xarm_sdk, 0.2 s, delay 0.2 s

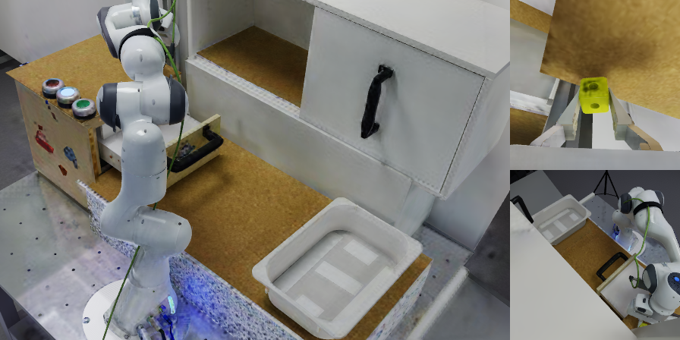R 490 485 280, 32 15 -93, -43 90 0, 36. Camera -630 -853 1284, 59 47 -66, 65 -76 5
arm.set_servo_cartesian([489.6, 485.3, 280.1, -180.0, 20.9, -154.5])
arm.set_gripper_position(380)

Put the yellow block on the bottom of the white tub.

arm.set_servo_cartesian([443.2, 412.0, 302.4, -179.7, 17.9, -144.0])
arm.set_gripper_position(0)
